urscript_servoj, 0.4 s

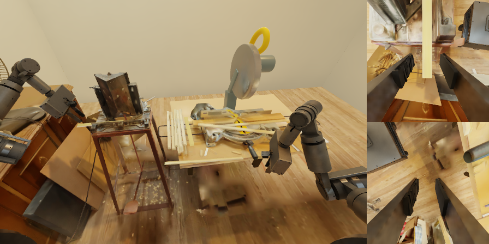R joints 141 -57 -105 -101 44 143 -31, 470 -393 104, 0 0 -100, 94 -34 0, 26. L joints 11 43 -44 -54 -77 104 61, 713 559 190, 6 -42 -91, -99 -15 0, 42. Torso joints 0. Base. Camera 60 -3 747, 75 0 -66, 1 -100 0
servoj([2.4536, -0.9976, -1.8404, -1.7570, 0.7752, 2.4937, -0.5460]) # right
rq_move(185) # right
servoj([0.1995, 0.7591, -0.7754, -0.9396, -1.3371, 1.8192, 1.0696]) # left
rq_move(143) # left
set_torso([0.000])
set_base([0.000, 0.000, 0.0000])

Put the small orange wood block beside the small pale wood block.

servoj([2.5431, -1.0071, -1.9999, -1.5986, 0.8389, 2.3518, -0.5489]) # right
rq_move(187) # right
servoj([0.1995, 0.7589, -0.7753, -0.9397, -1.3371, 1.8190, 1.0684]) # left
rq_move(142) # left
set_base([0.000, 0.000, -0.0028])
